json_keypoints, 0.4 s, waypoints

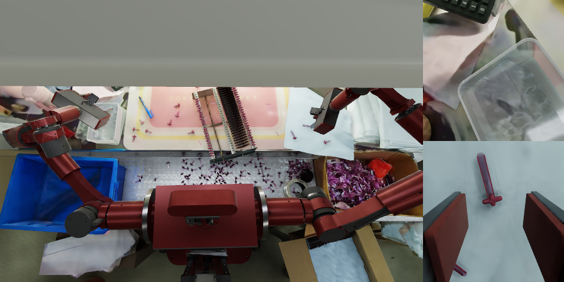R 385 -465 201, 0 -1 -100, 90 -43 0, 36. L 448 413 279, 58 -2 -81, -50 -80 -34, 92. Base. Camera 65 -20 1036, 28 -1 -96, -2 -100 0
{"right": {"points": [384.8, -464.6, 320.6, 359.3, -453.3, 200.6, 409.8, -477.3, 200.6]}, "left": {"points": [377.8, 415.5, 376.7, 419.7, 368.4, 260.2, 475.8, 457.5, 298.1]}, "base": [0.0, 0.0, 0.000]}

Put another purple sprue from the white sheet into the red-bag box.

{"right": {"points": [382.7, -467.5, 311.5, 361.2, -457.1, 191.5, 404.5, -477.7, 191.5]}, "left": {"points": [377.8, 415.5, 376.7, 419.6, 368.5, 260.2, 475.7, 457.4, 298.1]}}
